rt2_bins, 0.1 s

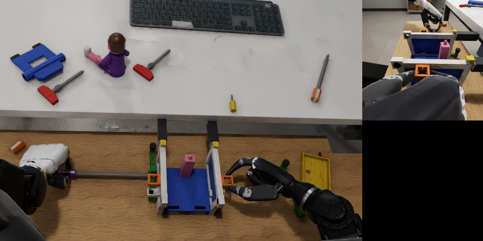R 386 -24 -26, -5 94 -34, 100 6 0, 23, tips -22 92 167, -23 137 174, -27 102 120, -46 104 116, -64 103 111. L 423 318 -102, 7 -30 -95, 100 8 5, 16, tips -5 95 163, -4 135 173, 7 99 121, 26 105 118, 44 109 116. Camera 8 192 713, 57 -13 -81, -2 -99 14

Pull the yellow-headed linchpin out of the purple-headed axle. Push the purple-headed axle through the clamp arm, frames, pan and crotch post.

0 128 128 128 128 128 128 255 128 128 128 128 128 128 128 128 128 128 128 128 128 128 128 128 126 128 128 128 128 255 128 128 128 128 128 128 128 128 128 128 128 128 128 128 128
